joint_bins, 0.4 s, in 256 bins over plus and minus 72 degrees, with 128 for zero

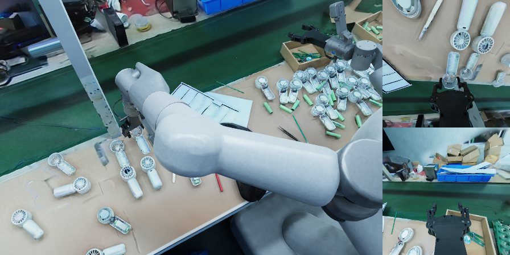R joints -1 9 1 -104 10 28 7, 564 -229 152, 96 14 -26, 13 -99 -3, 70. L joints -92 44 128 -46 50 -58 -14, 513 485 67, 11 10 -99, -22 97 7, 47. Camera -8 545 903, 45 -24 -86, -48 -88 0

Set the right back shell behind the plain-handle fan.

128 128 128 128 128 128 128 255 134 124 130 136 138 130 142 26
